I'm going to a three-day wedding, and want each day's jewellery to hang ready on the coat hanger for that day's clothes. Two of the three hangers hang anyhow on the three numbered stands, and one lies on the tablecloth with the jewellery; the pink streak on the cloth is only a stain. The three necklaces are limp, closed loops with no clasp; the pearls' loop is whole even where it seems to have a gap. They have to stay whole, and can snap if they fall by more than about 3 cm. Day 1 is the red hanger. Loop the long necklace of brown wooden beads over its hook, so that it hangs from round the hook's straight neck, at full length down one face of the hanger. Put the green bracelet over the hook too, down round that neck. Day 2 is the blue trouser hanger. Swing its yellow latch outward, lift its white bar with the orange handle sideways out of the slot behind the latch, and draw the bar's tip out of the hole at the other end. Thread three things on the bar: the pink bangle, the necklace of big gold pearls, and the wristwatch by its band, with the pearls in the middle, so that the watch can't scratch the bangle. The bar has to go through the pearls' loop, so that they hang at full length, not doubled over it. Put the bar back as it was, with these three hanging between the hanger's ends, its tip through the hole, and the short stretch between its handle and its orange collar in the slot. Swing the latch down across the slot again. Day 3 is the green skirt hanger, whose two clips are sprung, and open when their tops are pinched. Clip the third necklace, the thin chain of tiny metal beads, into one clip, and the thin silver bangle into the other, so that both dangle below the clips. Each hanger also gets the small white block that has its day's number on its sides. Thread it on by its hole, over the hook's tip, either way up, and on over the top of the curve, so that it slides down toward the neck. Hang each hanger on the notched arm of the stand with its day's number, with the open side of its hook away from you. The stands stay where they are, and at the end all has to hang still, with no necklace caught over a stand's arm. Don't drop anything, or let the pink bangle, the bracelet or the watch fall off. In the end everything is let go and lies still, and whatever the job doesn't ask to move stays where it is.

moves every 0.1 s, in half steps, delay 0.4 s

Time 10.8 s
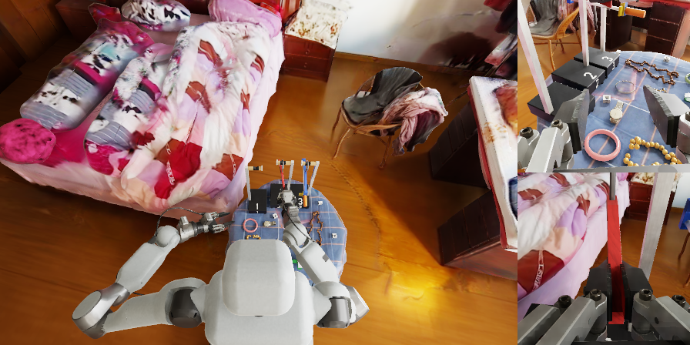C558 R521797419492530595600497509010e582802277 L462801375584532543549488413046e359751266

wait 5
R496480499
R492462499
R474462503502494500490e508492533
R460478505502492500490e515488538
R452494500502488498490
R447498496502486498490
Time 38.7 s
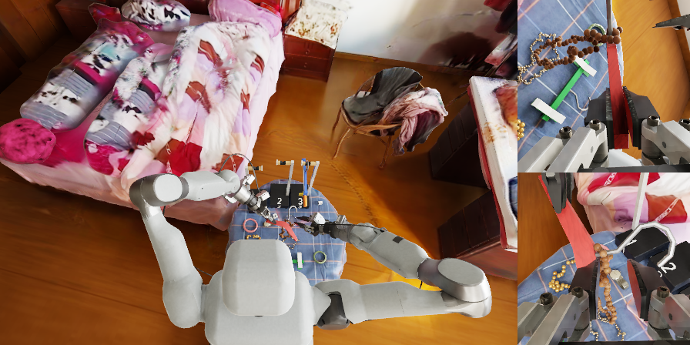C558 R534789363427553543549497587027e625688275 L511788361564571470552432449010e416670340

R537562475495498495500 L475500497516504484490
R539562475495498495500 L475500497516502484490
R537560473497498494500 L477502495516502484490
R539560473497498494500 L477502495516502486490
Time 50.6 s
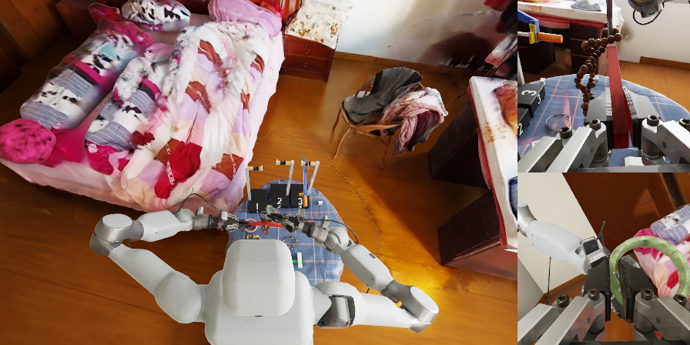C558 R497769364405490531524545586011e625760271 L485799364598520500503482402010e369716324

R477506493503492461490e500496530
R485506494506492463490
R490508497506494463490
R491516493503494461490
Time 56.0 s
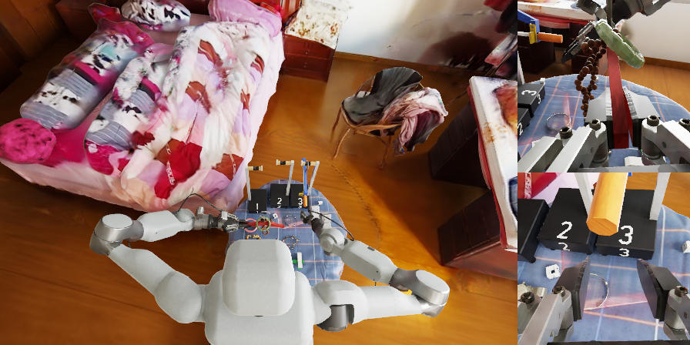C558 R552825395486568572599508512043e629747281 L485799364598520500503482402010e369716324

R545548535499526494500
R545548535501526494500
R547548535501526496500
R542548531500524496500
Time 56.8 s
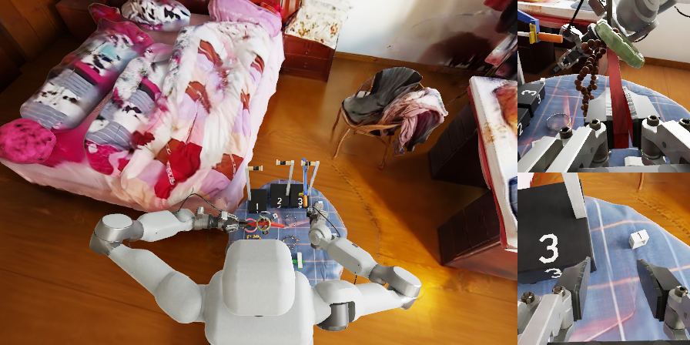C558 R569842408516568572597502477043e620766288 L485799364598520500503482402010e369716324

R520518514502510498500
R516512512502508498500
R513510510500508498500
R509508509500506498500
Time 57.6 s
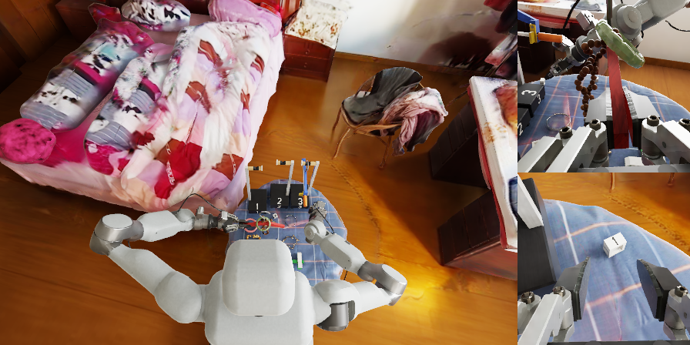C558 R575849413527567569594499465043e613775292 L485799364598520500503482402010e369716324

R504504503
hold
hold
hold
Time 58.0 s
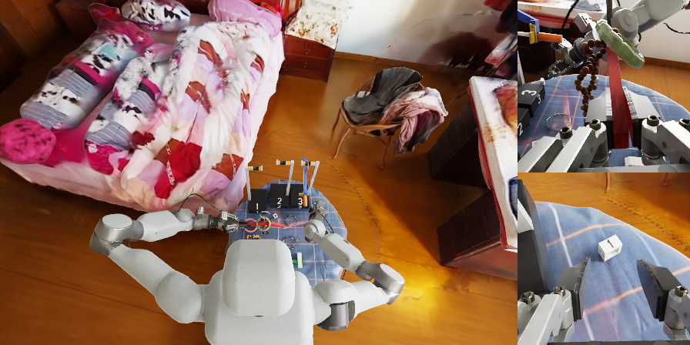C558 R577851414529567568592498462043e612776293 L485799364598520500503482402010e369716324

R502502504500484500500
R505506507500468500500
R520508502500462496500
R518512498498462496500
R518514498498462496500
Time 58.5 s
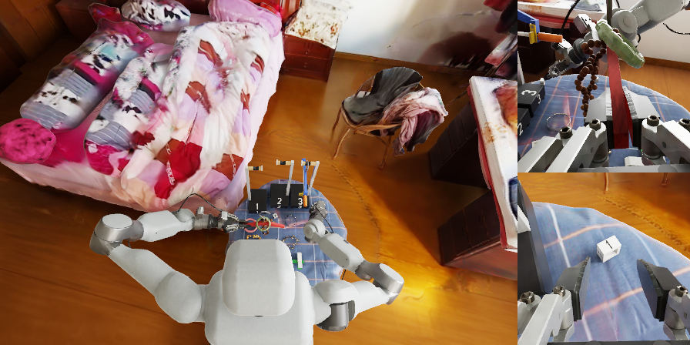C558 R575851415525567570594500467043e614774292 L485799364598520500503482402010e369716324

R518512502500462498500
R519514508500464498500
R520518512498466496500
R516520516498482498500e496506502
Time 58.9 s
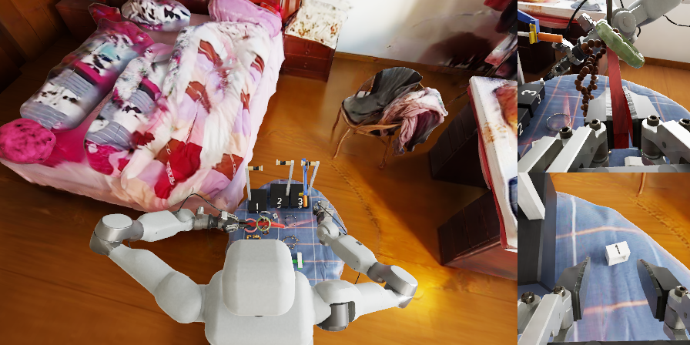C558 R577852416505566575600499495043e620765288 L485799364598520500503482402010e369716324

R516518516e490518503
R499516512
R497514508
R501510510
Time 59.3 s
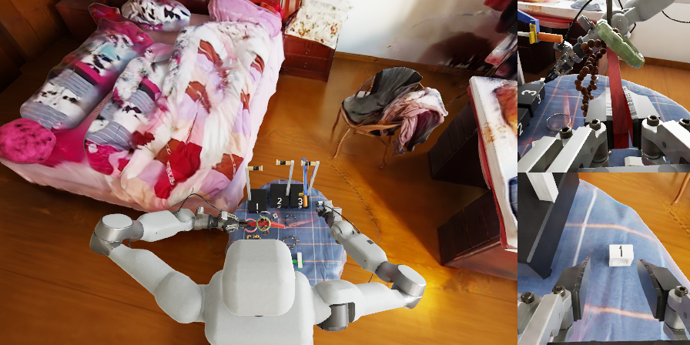C558 R579855418489567574598498517043e623761288 L485799364598520500503482402010e369716324

R499508510
R499508508
R497510508
R499508504
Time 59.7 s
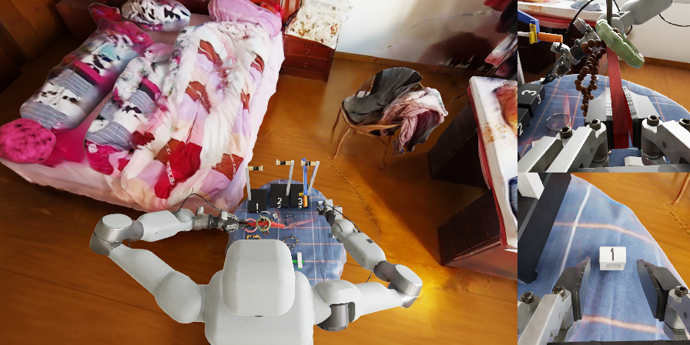C558 R579857420489567574599498517043e621764289 L485799364598520500503482402010e369716324

R498504502500498500460
R498502500500498500460
R500502500500500498467
R500502500500500498479
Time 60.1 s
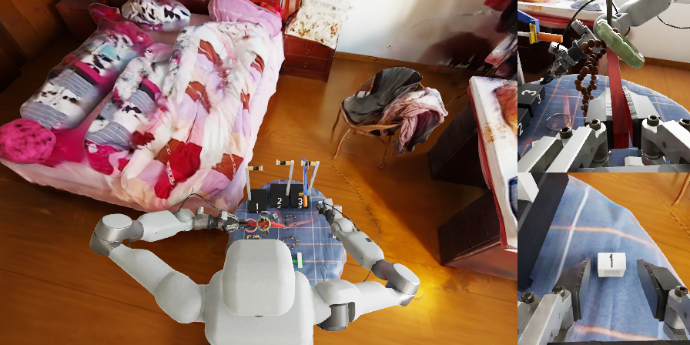C558 R579859422489567574599498516043e620765290 L485799364598520500503482402010e369716324

R498502498500500500479
R496502499500500500479
R496502499
R496502499
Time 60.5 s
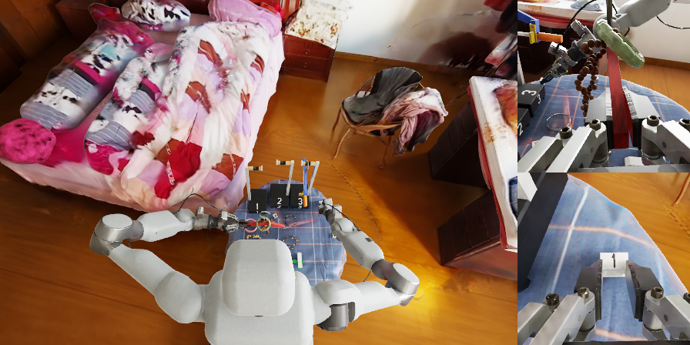C558 R579859422489567574599497517021e620765290 L485799364598520500503482402010e369716324

R496502497
R496502497
R496502499
hold
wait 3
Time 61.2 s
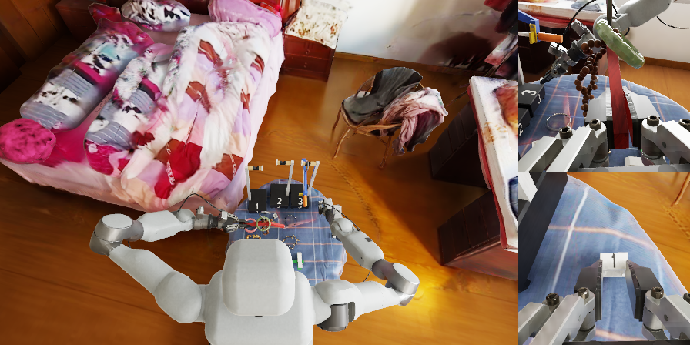C558 R579859422489567574599497517021e620764290 L485799364598520500503482402010e369716323

R498472496500498500490 L504500501502496498490
R498442496500496500490 L508502503505490495490
R502418500502496500490 L510504501505488495490e481532474
R501436506 L508504497502494498490e480534470
R495442493508484501490 L510500503503490496490
R492436481512472501490 L515500504507486493490
R508450483510480497490 L510504497505490493490
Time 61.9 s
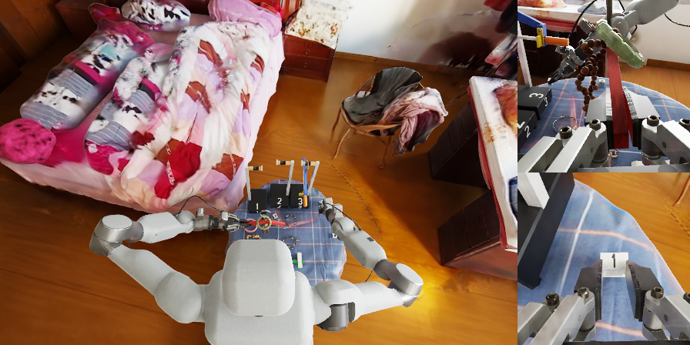C558 R579851421488567573598497519021e623760288 L486799365598518505508485402010e368718322

R495456478510476497490e515468474 L510506497505490495490e487538473
R487446473512468499490e516464470 L513506504507486495490e484546468
R499436472516466498490 L517502504507482491490
R495434472518466498490 L518502502509482491490
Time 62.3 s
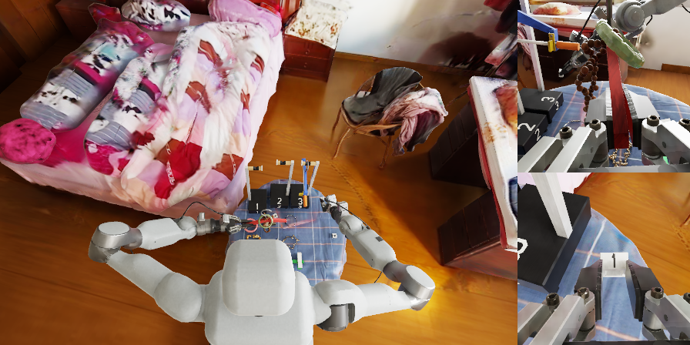C558 R577839418476562575594495534021e627751284 L488800366598514514516489402010e365724317

R488442469516466496490 L518504498509484491490
R484442470516466496490 L520504498507484491490e498548482
R478440470518466498490 L516504496503492496490e493544475
R481438474520466498490 L504500498
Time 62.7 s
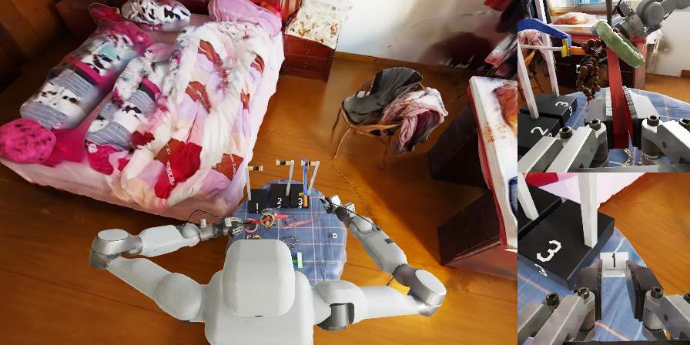C558 R575828413460554574584490553021e630745280 L490800368596508526527494404010e364730314

R474440473520468498490
R471440473520468498490
R482462484512480499490 Le496518482
R480464486512482499490 Le493520479
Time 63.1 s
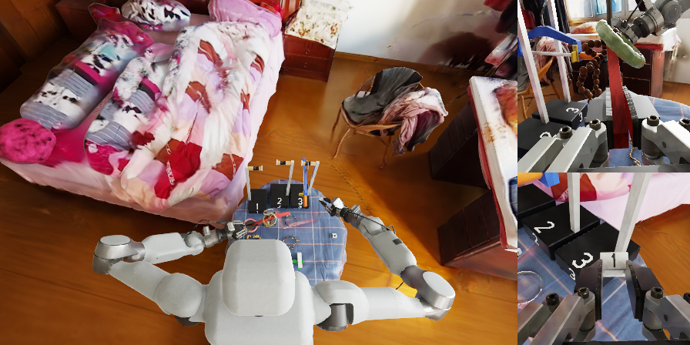C558 R569817406442547567568482571021e631739277 L493801368594504533533496406010e363736312

R467456474518474498490
R476460483514482500490
R470464484512482501490
R456458473516476500490 Le496514484
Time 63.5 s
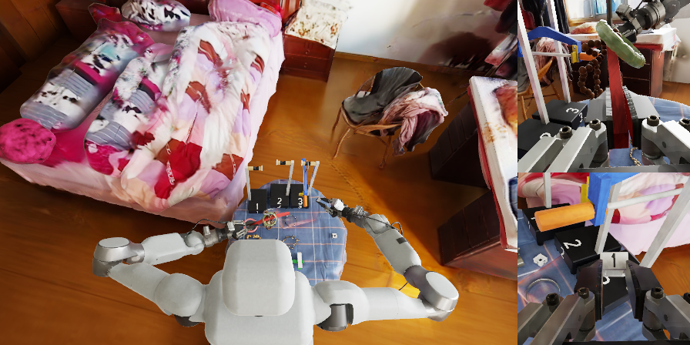C558 R563809401431541560554473580021e632737276 L493801368594504533533496406010e363737310

R461460481516480500490 Le496518482
R457464479514480500490
R446462474516478502490
R449462476516480502490e496522500
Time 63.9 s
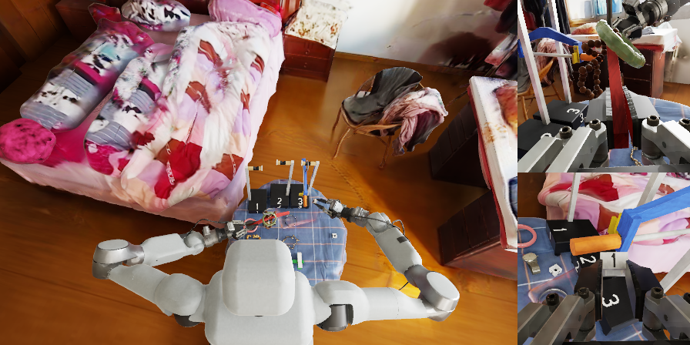C558 R556801396422535552541464584021e632736276 L493801367595504532532496405010e362739308

R446466474516480502490e496526500
R442464473518478502490 Le498514486
R440468471516478502490 Le498516482
R439468475517480504490
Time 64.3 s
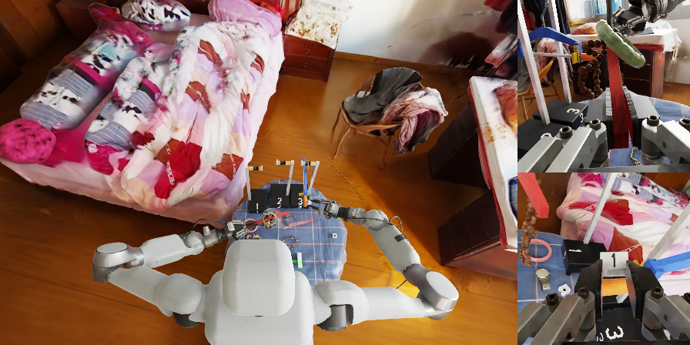C558 R547795391415530544529456585021e631738277 L493801368594504533533496406010e362741306

R436468474519482504490
R436470474516482502490
R453476482512488503490e491530505
R462478487510490503490e490534503 Le499512488
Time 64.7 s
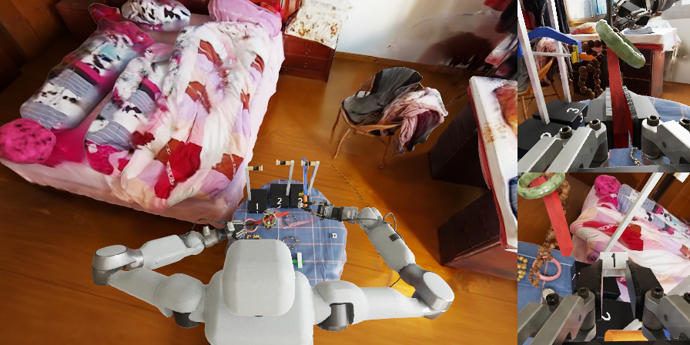C558 R535790385409524534517447583021e630743278 L493801368594504533533496406010e361742304

R466484486508490503490 Le498514486
R466484486508492501490
R472488489506494501490
R479486493506494501490
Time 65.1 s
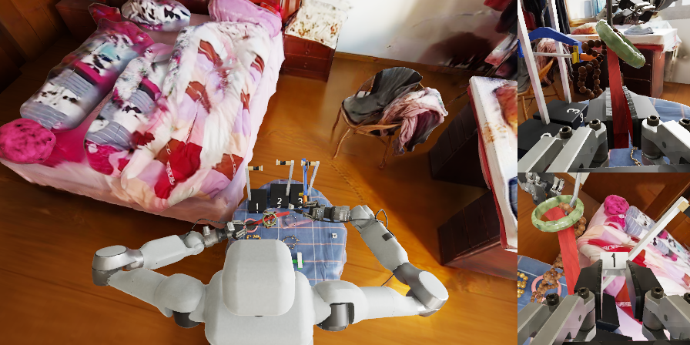C558 R525786381406520528510439579021e629748280 L493801367595504532533496406010e361743304

R483490494506494501490e490526501
R485490494504496501490e490526499
R487492496502498502490 Le499512488
R489494495504498500490 Le498514486
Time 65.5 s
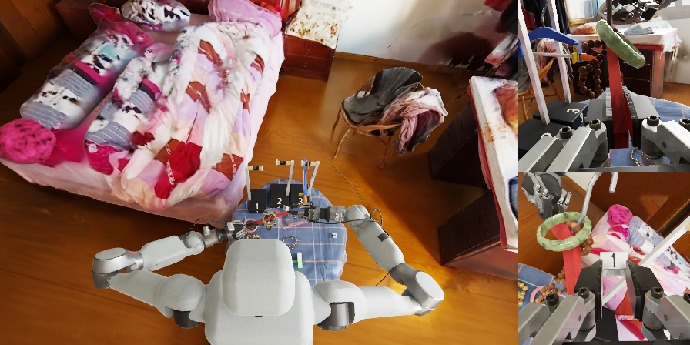C558 R520784379405518524507436577021e628752281 L493801368594504533533496406010e361744302

R489494495504496500490
R489492495
R492492499e492520499
R496496500e494518497
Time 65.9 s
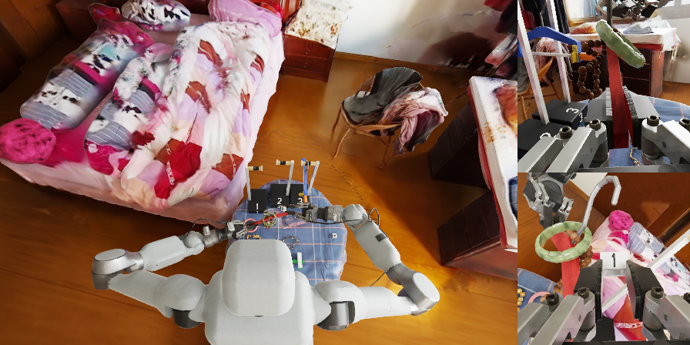C558 R517783378404517522505434575021e626755281 L493801367594504533533496406010e361745301

hold
hold
hold
hold
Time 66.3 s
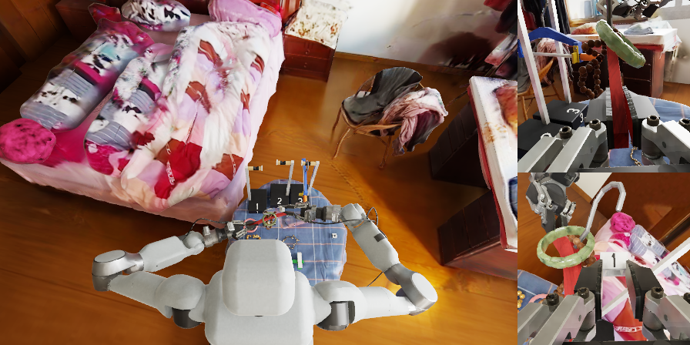C558 R515782377404517521505434575021e626757281 L493801368594504533533496406010e361746301

hold
hold
hold
hold
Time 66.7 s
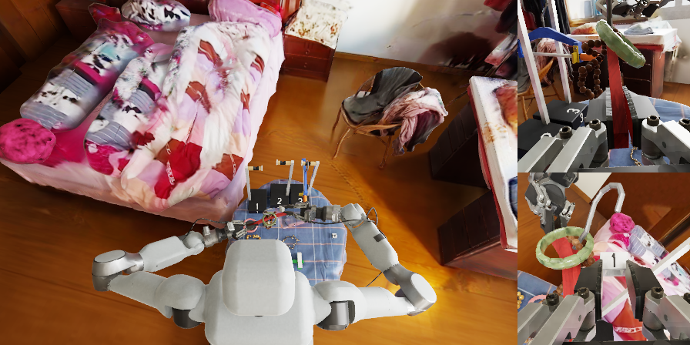C558 R515782377404517521505434575021e625758281 L493801368594504533533496406010e361746301

hold
hold
hold
hold
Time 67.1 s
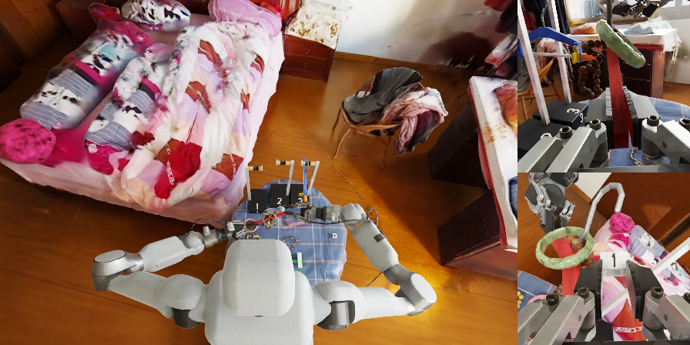C558 R515782377404517521505433575021e625758281 L493801368594504533533496406010e361746301

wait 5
R485490494499500504509
R470480490499502506500
R462474487497502508500
R462474485497500508500e491522493
R468478488499500506500e489524493
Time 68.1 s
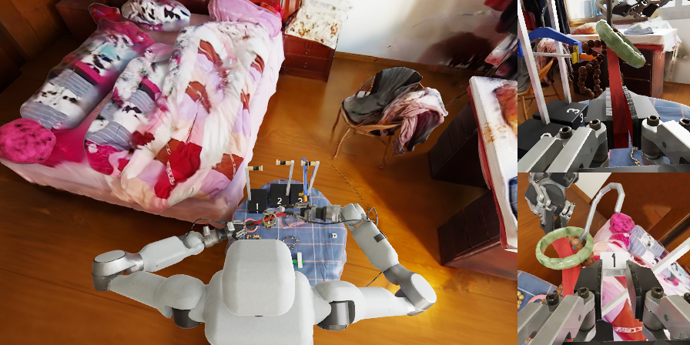C558 R515782377404516521505434575021e625758281 L493801368594504533533496406010e361746301

R477480491
R481482494502500498500
R481482494503500494500
R483478494505500489500
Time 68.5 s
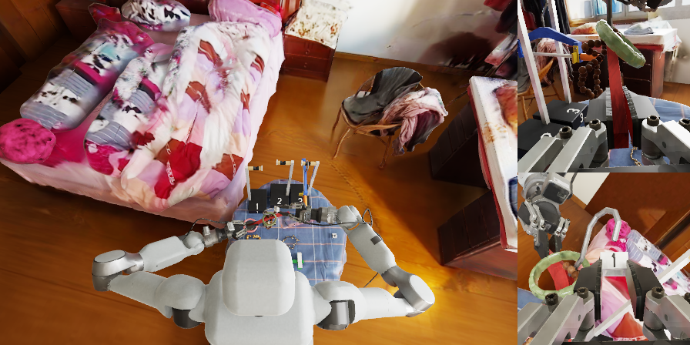C558 R508777374403512522509436576022e624760280 L493801368594504533533496406010e361746301

R485476494506500485500
R485480494511500474500
R485484494514500466500
R485486492516498464500e499492526
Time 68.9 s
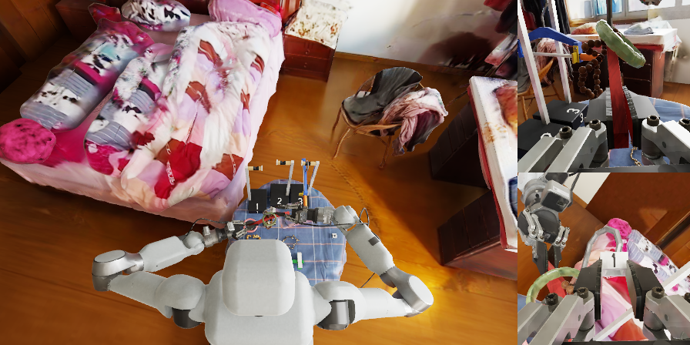C558 R504775373404516522506435575022e624760280 L493801368594504533533496406010e361746301

R483486490514496466500e494500533
R481488490514496466500
R478490489514496466500
R481492490514498464500
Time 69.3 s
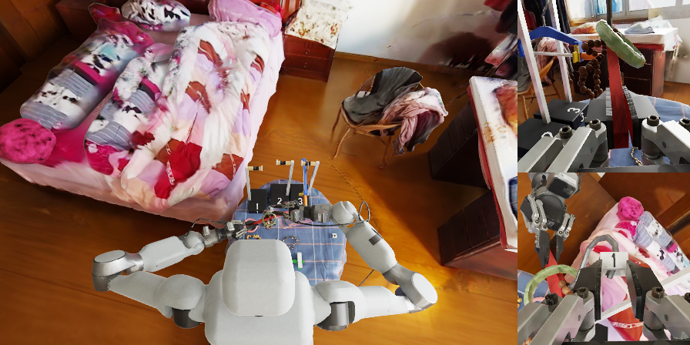C558 R503774373410536525491429570022e625757284 L493801368594504533533496406010e361745301

R483496492514498464500
R481498490514496466500
R481500490512498466500
R485500490507498479500
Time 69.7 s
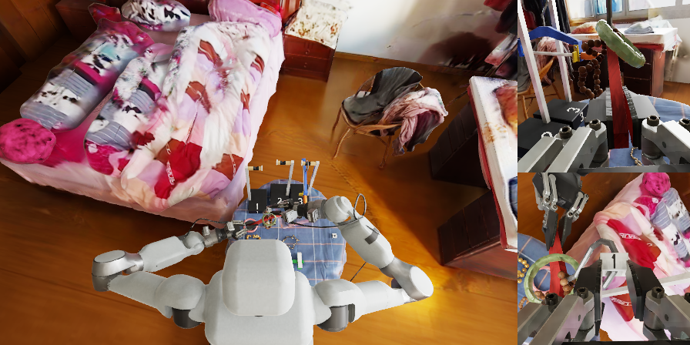C558 R501773373422556529472428564022e623757293 L493801368594504533533496406010e361745300

R485502490507496479500 L504496498
R492506497510498470500
R489502495507498479500
R491500495503498492500e498474520
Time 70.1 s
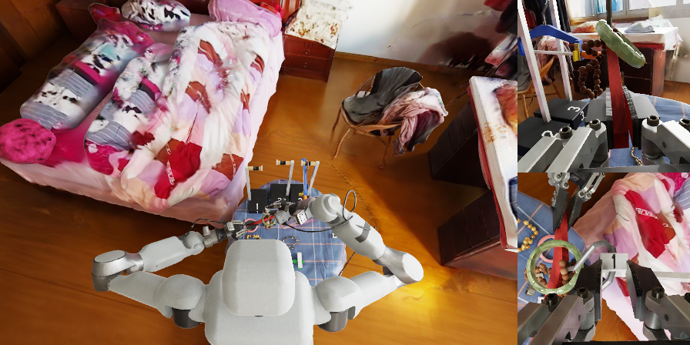C558 R499773372435569533457431558022e619756306 L493801367594504533533496406010e361746301

Re506480503 L498502500
L498502502
L498502502
L498502502
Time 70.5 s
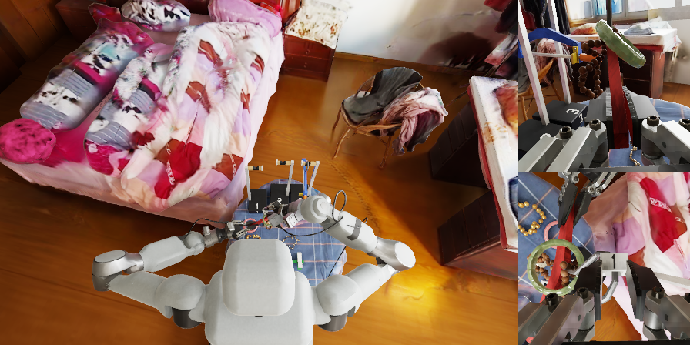C558 R498774371445575536448435555022e616754314 L493801367594504533533496406010e361746301

L498502502
L498502502
hold
hold
